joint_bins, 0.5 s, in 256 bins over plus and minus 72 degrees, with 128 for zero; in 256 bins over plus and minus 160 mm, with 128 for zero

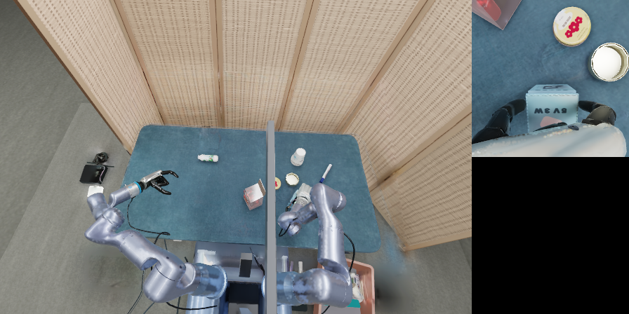R joints 84 -85 -4 -106 32 85 -17, 408 -254 100, 12 22 -97, 88 -48 0, 70, tips -1 86 130, -10 144 143, -21 78 98, -34 85 78, -49 82 68. L joints -33 -71 12 -34 119 74 -119, 382 356 194, -18 -94 -29, 96 -10 -26, 91, tips -11 73 138, -1 151 141, 12 80 93, 28 85 80, 45 83 72. Camera -24 42 1208, 50 2 -87, 7 -100 2

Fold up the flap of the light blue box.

127 129 128 128 127 128 128 136 128 128 128 128 128 128 128 128 128 128 128 128 128 128 128 128 128 128 128 128 128 128 254 128 128 128 128 128 128 128 128 128 128 128 128 128 128 128
